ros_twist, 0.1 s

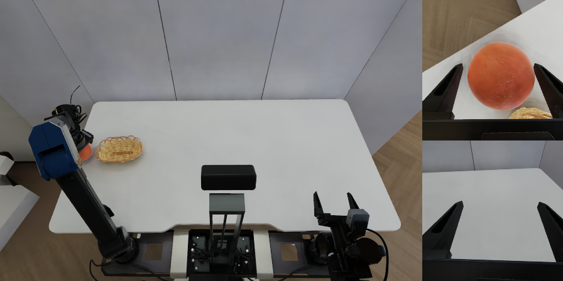R 120 -332 137, 100 -1 -1, -1 -100 -4, 97. L 339 547 37, 16 30 -94, 88 -47 0, 96. Camera -152 24 830, 57 2 -82, 1 -100 -1

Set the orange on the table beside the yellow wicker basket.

right_twist: {linear: {x: 0.000, y: 0.000, z: 0.000}, angular: {x: 0.00, y: 0.00, z: 0.00}}
right_gripper: {position: 0.097}
left_twist: {linear: {x: 0.005, y: -0.004, z: 0.022}, angular: {x: 0.01, y: -0.02, z: 0.00}}
left_gripper: {position: 0.097}
